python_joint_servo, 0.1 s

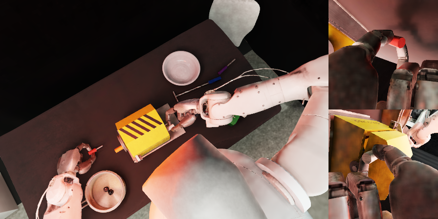R joints 87 -68 -24 126 -52 -15 -21, 314 -88 146, -20 74 -64, -84 20 50, 14, tips -48 -82 193, -46 -103 195, -28 -77 96, -8 -81 89, 10 -88 81. L joints 49 -65 17 87 -91 -4 5, 453 231 35, 3 -52 -85, 99 11 -3, 12, tips -48 83 191, -48 103 192, -29 79 95, -10 81 92, 9 87 81. Camera 188 45 1038, 22 -17 -96, -61 -79 0
right.servo_j([1.525, -1.188, -0.427, 2.201, -0.906, -0.263, -0.369])
right.gripper.move(0.014)
right.move_thumb(-0.048, -0.082, 0.193)
right.move_index(-0.046, -0.103, 0.195)
right.move_middle(-0.028, -0.077, 0.096)
right.move_ring(-0.008, -0.081, 0.089)
right.move_little(0.010, -0.088, 0.081)
left.servo_j([0.864, -1.141, 0.298, 1.517, -1.587, -0.065, 0.090])
left.gripper.move(0.012)
left.move_thumb(-0.048, 0.083, 0.191)
left.move_index(-0.048, 0.103, 0.192)
left.move_middle(-0.029, 0.079, 0.095)
left.move_ring(-0.010, 0.081, 0.092)
left.move_little(0.009, 0.087, 0.081)

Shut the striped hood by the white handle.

right.servo_j([1.523, -1.189, -0.429, 2.197, -0.908, -0.262, -0.364])
right.gripper.move(0.034)
right.move_thumb(-0.053, -0.073, 0.197)
right.move_index(-0.050, -0.112, 0.198)
left.gripper.move(0.000)
